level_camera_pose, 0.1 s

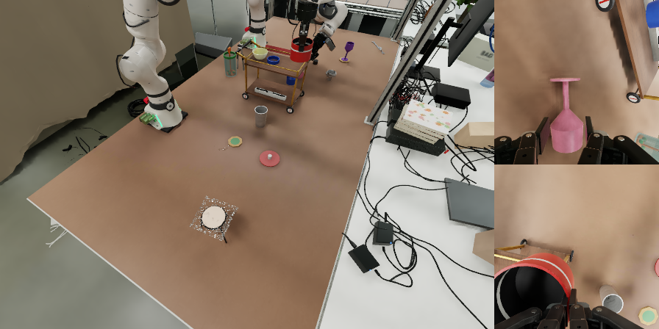R 228 416 934, 3 100 -1, -24 -1 -97, 4. L 371 691 1372, -59 71 -38, -63 -70 -33, 44. Camera 780, -1 80 60, 100 1 0
R557604483503600499476499403004 L593673593441571462437430467044

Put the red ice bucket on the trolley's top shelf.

R554609498500600500476500403000 L594675590440571463438429465045
